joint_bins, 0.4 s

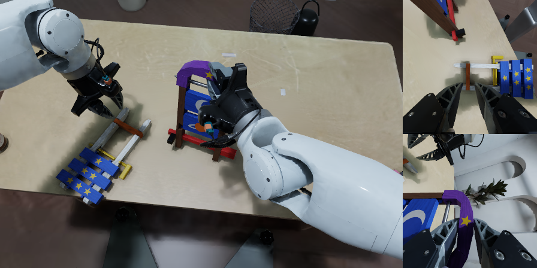R joints -1 -39 -24 -113 16 22 -19, 537 -27 259, 80 56 -23, 32 -7 94, 23. L joints -5 -52 28 -65 -29 -4 -69, 491 207 109, -9 -24 -97, -94 35 0, 22. Camera 181 -62 745, 41 7 -91, 17 -99 0

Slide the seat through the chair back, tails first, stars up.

128 127 127 130 130 126 130 0 134 160 128 112 119 103 128 109
